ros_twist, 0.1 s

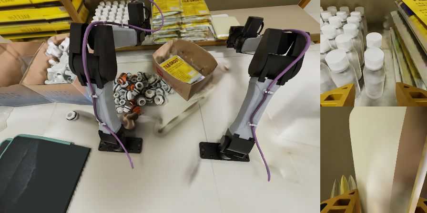R 652 -327 46, 95 5 -32, -32 0 -95, 26. L 609 182 126, 95 11 -29, 11 -99 -1, 39. Camera -70 14 482, 45 8 -89, 7 -100 -5

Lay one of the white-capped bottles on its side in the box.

right_twist: {linear: {x: 0.003, y: -0.004, z: 0.002}, angular: {x: -0.01, y: 0.02, z: -0.01}}
right_gripper: {position: 0.000}
left_twist: {linear: {x: 0.000, y: 0.000, z: 0.000}, angular: {x: 0.00, y: 0.00, z: 0.00}}
left_gripper: {position: 0.039}
